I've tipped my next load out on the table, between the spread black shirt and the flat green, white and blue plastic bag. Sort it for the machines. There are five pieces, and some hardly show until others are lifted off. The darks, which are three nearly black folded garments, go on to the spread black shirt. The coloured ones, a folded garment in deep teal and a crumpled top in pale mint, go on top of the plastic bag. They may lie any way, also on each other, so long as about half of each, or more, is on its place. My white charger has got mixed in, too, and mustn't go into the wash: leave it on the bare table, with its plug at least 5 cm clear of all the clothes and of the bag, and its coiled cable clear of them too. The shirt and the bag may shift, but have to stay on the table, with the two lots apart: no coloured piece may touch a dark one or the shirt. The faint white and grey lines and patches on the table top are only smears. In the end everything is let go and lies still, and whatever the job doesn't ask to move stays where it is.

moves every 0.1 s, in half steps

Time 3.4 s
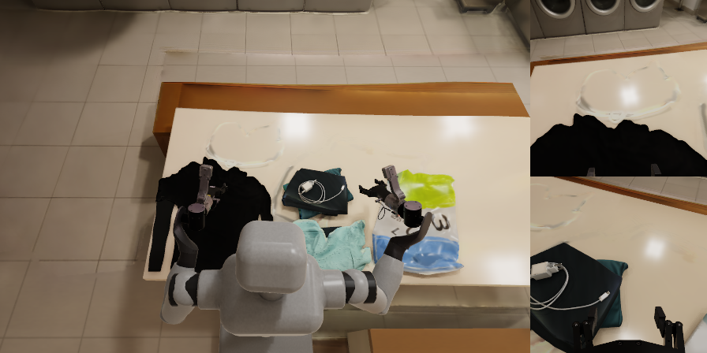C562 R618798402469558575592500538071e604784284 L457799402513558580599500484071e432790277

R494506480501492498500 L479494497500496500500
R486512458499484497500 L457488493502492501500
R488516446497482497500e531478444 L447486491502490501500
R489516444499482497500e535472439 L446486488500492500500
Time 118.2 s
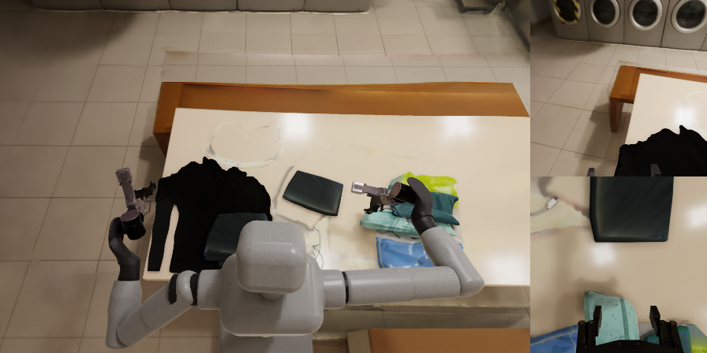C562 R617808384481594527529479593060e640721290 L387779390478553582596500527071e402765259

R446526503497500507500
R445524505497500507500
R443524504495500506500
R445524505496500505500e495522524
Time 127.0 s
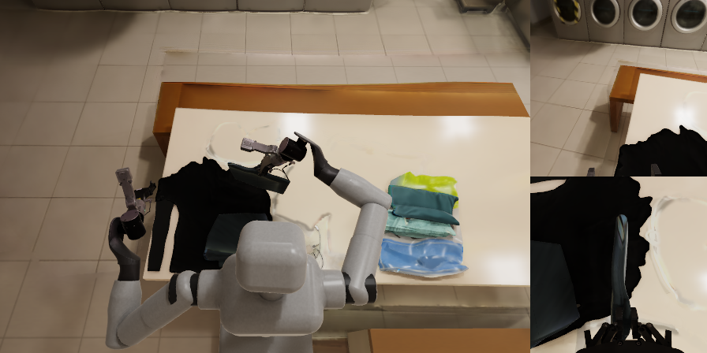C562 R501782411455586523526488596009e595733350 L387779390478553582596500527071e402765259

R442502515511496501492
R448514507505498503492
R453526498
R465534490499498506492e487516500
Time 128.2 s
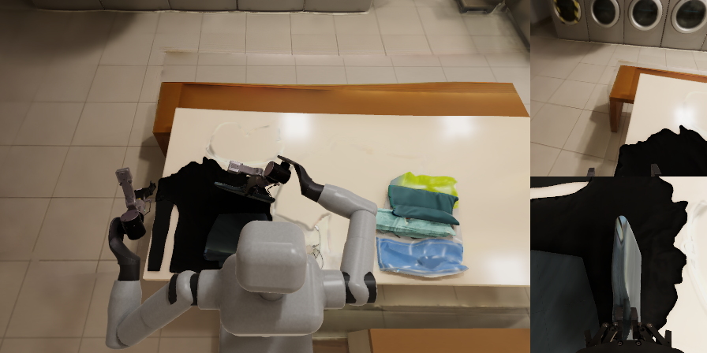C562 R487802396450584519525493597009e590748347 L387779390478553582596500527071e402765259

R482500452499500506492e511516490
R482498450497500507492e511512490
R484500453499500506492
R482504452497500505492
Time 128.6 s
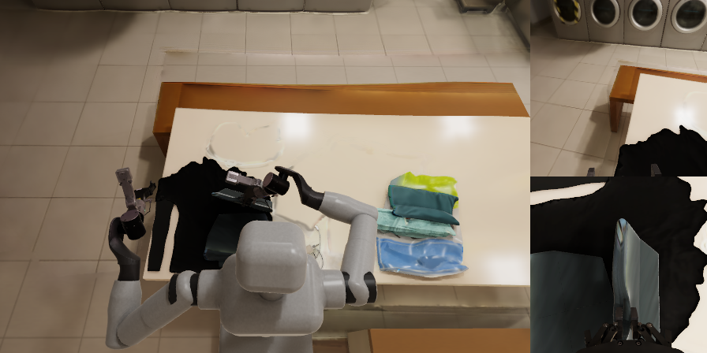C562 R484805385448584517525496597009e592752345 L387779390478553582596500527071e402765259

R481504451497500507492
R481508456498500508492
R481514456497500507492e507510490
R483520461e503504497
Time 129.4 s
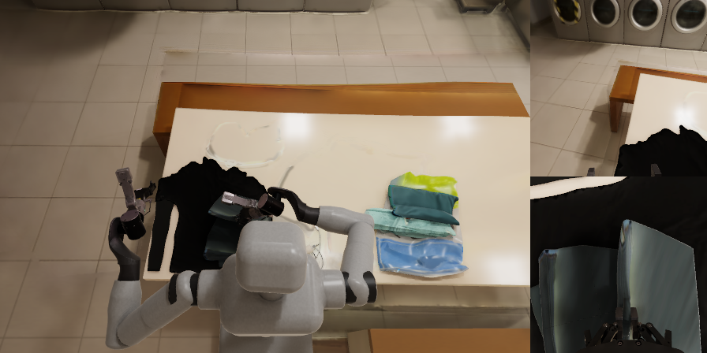C562 R479818368448584514525500597009e590760340 L387779390478553582596500527071e402765259

R486540474499500497492e489500504
R493520492
R492514494
R490518493502502501492
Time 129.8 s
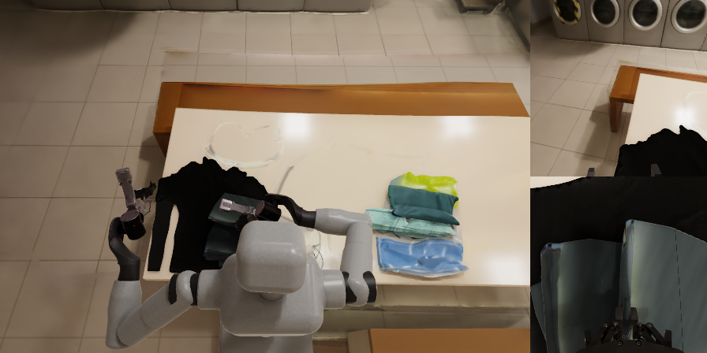C562 R479824364450586513525500597009e589761340 L387779390478553582596500527071e402765259

R492522490e490496507
R492510494e494486513
R495506502503500499492
R494504504
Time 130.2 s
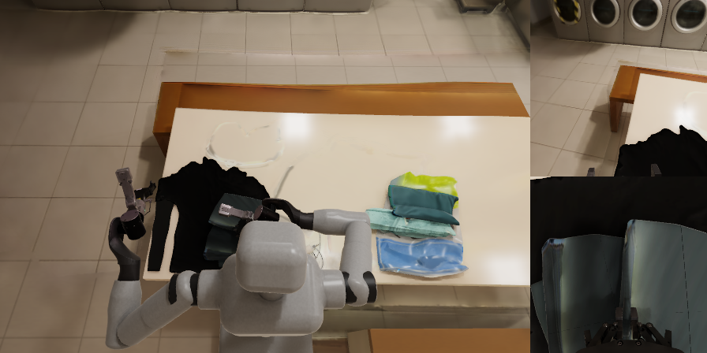C562 R478828361451586513525500597009e588760341 L387779390478553582596500527071e402765259

R492504503
R493504501
R493504501500502500492e494488508
R493502501e492486512
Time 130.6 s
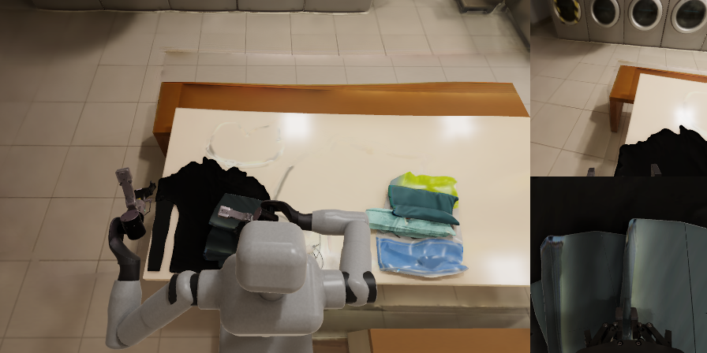C562 R478831360452587512525500597009e587760342 L387779390478553582596500527071e402765259

R494500504
R494498504
R493494506501500503527
R493494506501500503527
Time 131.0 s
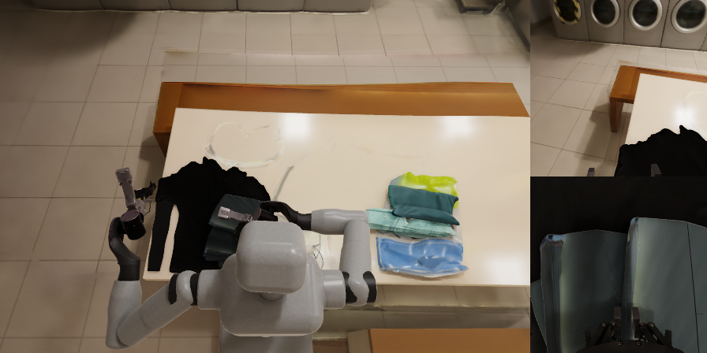C562 R478832360452587512525500597022e586760342 L387779390478553582596500527071e402765259

R494492508503500503521
R494490508503502503505
R496490509
R497492507
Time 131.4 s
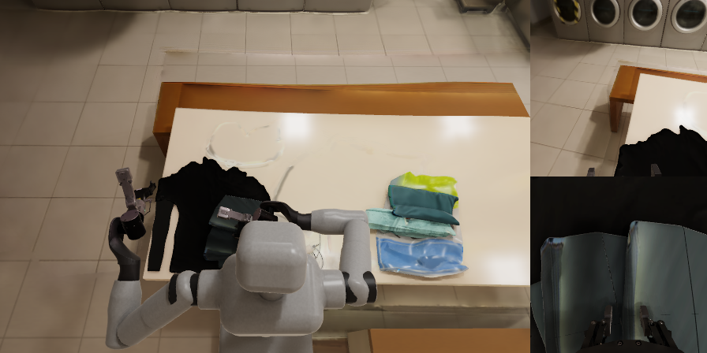C562 R477832360452587513525500597035e586760342 L387779390478553582596500527071e402765259

R498496504
R497496503
R499498502
hold
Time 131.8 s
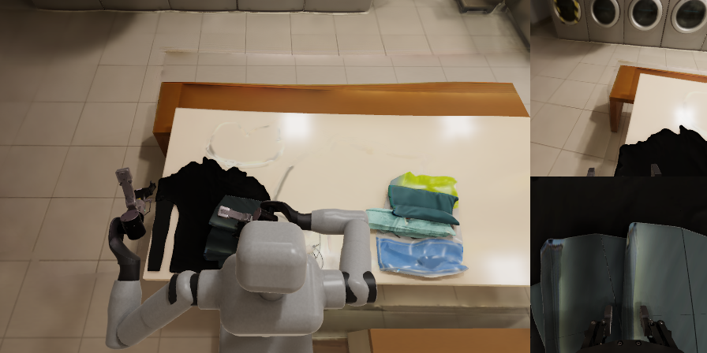C562 R477831361451586513525500597035e587759342 L387779390478553582596500527071e402765259

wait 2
R500472500
R500444500
R510414511504500506512
R523400517505500513512
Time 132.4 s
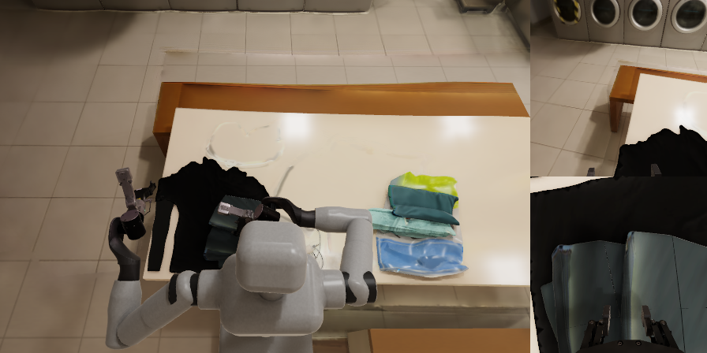C562 R478819361449585513525500597042e591756343 L387779390478553582596500527071e402765259

R536400523505500518523e570446502
R540402523505500518517e575442495
R539422525507500514519
R529438518505500513511
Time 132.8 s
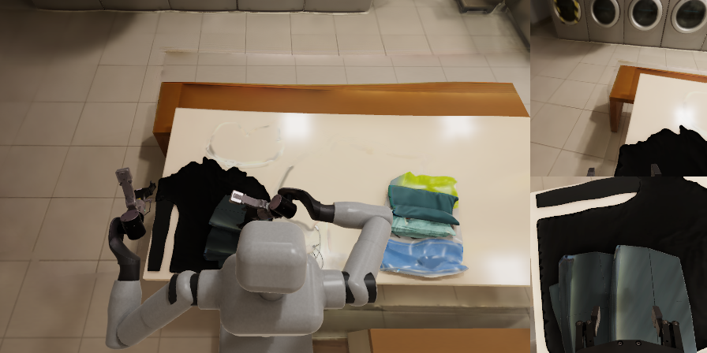C562 R485801365439577516525500597067e603748341 L387779390478553582596500527071e402765259

R515468509502500505506
R505490504
hold
hold
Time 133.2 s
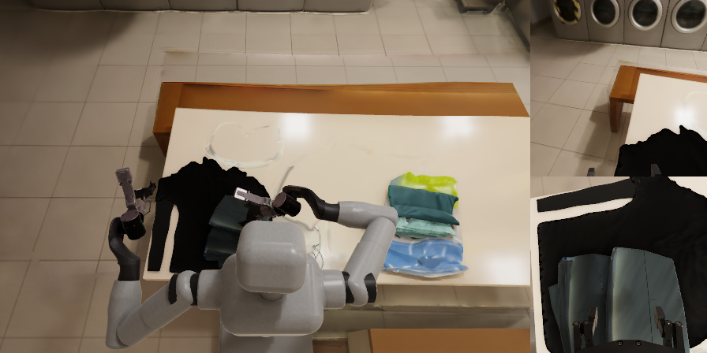C562 R487798366438576517525500597070e606746340 L387779390478553582596500527071e402765259

hold
hold
hold
hold
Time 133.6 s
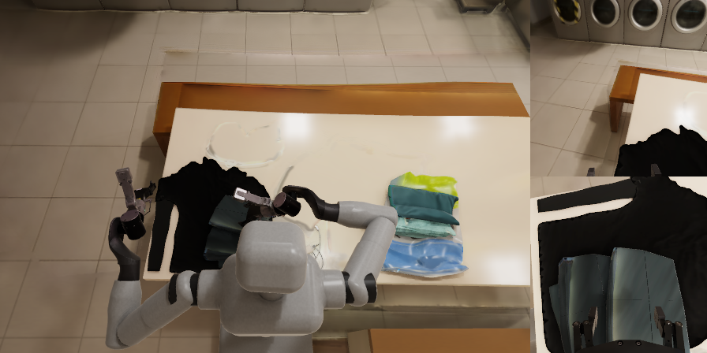C562 R486798366438576517525500597070e605746341 L387779390478553582596500527071e402765259

hold
hold
hold
hold
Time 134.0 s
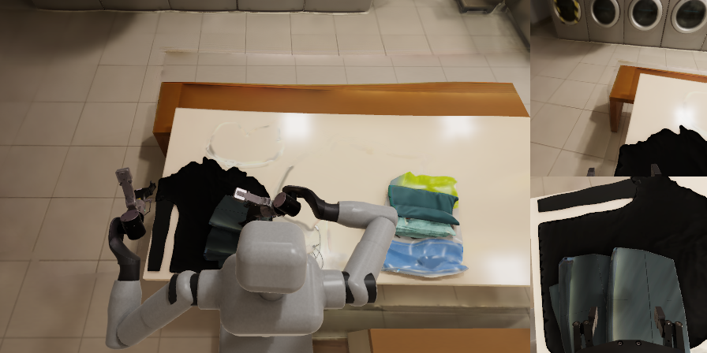C562 R486798366438576516525500597070e605746341 L387779390478553582596500527071e402765259

hold
hold
hold
hold
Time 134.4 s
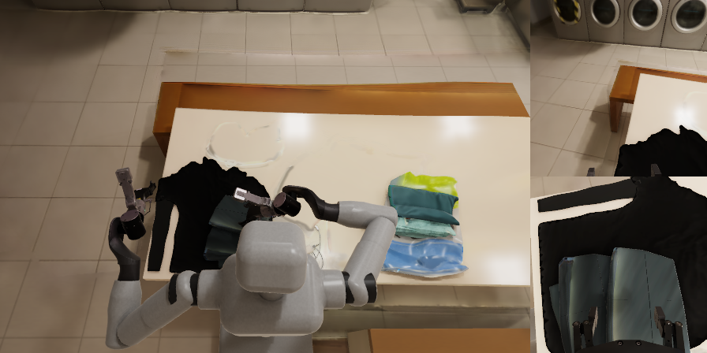C562 R486798366438576516525500597070e605746341 L387779390478553582596500527071e402765259

done
